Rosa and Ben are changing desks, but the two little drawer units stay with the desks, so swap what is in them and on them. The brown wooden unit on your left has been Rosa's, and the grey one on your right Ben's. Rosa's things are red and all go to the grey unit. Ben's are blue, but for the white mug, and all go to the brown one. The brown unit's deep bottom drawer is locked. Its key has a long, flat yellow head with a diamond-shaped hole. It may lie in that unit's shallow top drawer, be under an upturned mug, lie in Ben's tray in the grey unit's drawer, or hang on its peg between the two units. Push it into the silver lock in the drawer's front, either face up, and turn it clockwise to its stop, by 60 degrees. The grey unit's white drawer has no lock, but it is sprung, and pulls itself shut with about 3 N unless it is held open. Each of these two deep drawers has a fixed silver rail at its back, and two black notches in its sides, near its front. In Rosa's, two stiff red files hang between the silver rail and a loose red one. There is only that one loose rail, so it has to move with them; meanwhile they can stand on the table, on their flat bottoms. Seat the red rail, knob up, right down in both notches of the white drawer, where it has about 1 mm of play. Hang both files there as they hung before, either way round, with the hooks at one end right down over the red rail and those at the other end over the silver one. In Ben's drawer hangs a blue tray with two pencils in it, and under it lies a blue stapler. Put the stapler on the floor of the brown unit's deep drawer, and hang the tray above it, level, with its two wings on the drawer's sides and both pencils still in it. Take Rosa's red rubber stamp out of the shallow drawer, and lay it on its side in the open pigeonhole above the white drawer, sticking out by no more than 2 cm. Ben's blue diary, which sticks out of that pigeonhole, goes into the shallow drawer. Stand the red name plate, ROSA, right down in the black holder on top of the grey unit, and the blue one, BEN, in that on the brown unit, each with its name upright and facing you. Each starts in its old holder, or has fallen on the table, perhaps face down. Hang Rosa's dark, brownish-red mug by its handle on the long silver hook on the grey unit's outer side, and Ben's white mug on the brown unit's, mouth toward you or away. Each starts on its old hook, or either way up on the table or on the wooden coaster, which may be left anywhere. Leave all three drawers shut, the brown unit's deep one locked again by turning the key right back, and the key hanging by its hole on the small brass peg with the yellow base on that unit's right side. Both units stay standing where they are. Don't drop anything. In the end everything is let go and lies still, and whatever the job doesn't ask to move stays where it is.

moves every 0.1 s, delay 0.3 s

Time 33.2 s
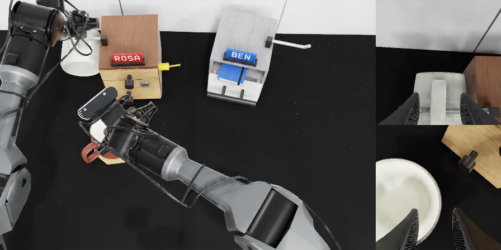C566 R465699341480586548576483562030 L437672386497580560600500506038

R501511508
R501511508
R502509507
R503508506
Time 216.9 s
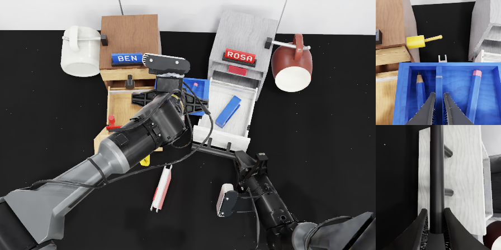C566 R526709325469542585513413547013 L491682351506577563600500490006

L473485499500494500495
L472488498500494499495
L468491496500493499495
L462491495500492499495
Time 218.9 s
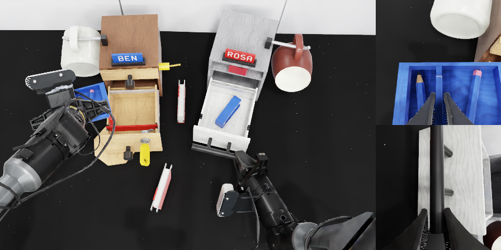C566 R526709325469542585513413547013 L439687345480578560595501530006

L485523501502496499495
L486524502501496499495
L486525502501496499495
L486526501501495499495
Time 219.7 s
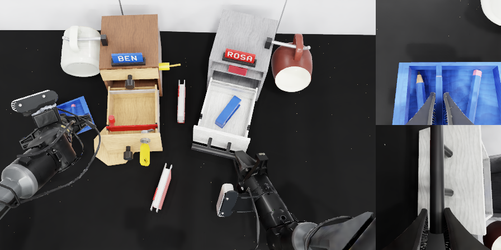C566 R526709325469542585513413547013 L427702343474577559592500540006

L496512502
L497511501
L497510501500499500495
L497510501
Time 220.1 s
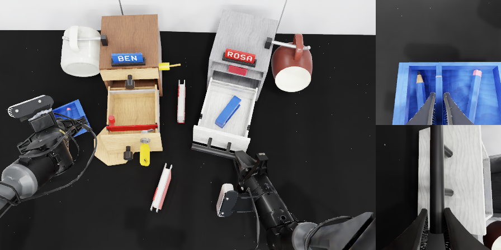C566 R526709325469542585513413547013 L423707343472576558590500544006

L496510501500498500495
L497508501
L499506501
L501504501
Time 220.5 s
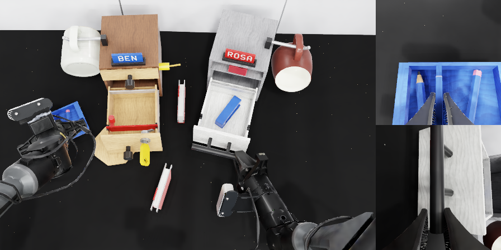C566 R526709325469542585513413547013 L422709343472576558590499544006

L502503501
L502503501
L502503501
L502503501
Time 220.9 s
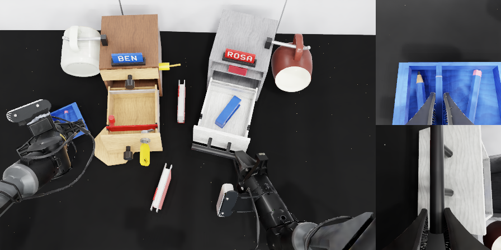C566 R526709325469542585513413547013 L421710343471576558589499546006

L501501502
hold
hold
hold
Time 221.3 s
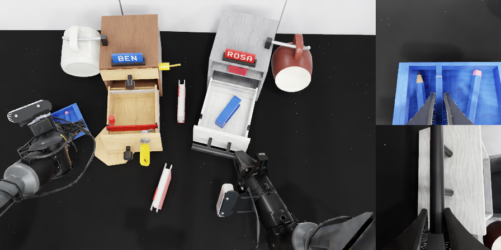C566 R526709325469542585513413547013 L421711342471576558589499546006

hold
L500504501
L500508502
L500510502500500499495
L500508500
L499508499
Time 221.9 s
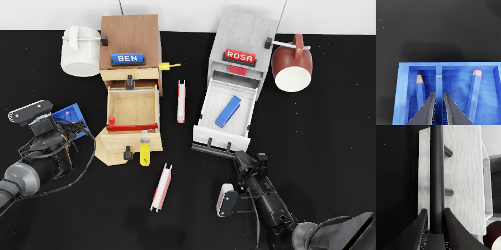C566 R526709325469542585513413547013 L422712343471576558589499545006

L498509498
L498511498
L498510497
L498509497
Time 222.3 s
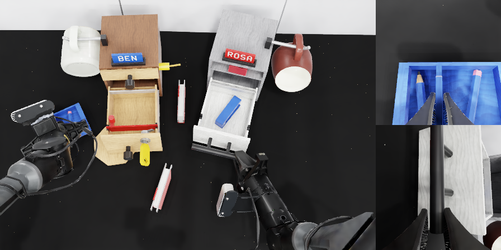C566 R526709325469542585513413547013 L422714344472576558589498545006

L498506497
L498504497
L498503497
L498503497
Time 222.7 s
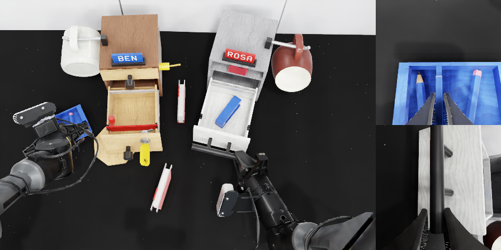C566 R526709325469542585513413547013 L422716344472576558589498545006

L498503497499500500517
L498502497499500500517
L498502497499500500513
L499501498
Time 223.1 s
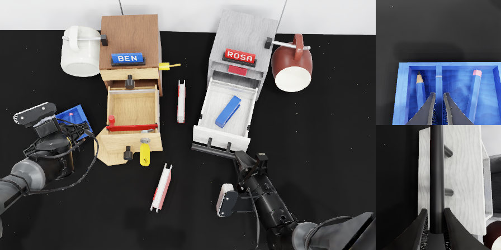C566 R526709325469542585513413547013 L422717344472576558589498545007

hold
hold
hold
hold
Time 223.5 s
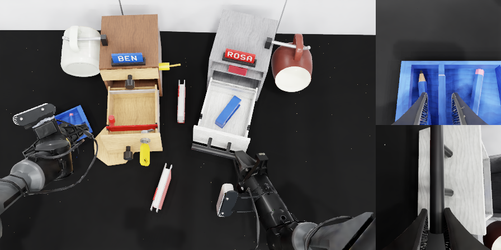C566 R526709325469542585513413547013 L422717344472577558589498545022

hold
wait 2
L505489493
L510478487
L524468488500506500500
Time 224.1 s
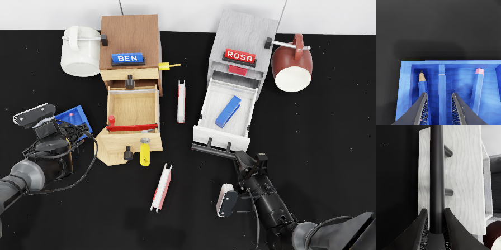C566 R526709325469542585513413547013 L422717343472577558589499545022

L536464491499511501500
L547462498499516501500
L554460503499519501500
L557460505499520501500
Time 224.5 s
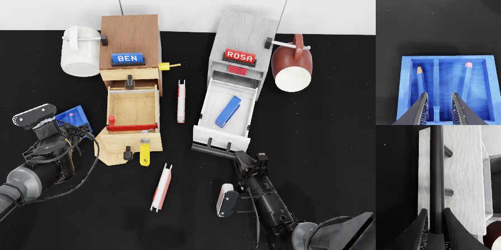C566 R526709325469542585513413547013 L426711340475577558591498542022

L558461505499521501500
L552467504499518501505
L547472503499517501505
L543477503499515501500
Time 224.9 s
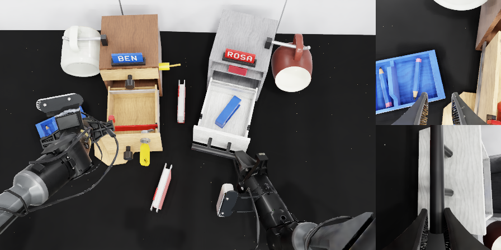C566 R526709325469542585513413547013 L444699341487578562597498522022

L544484503499515501500
L545488503499515501500
L546490503499516501500
L547493504499516501500
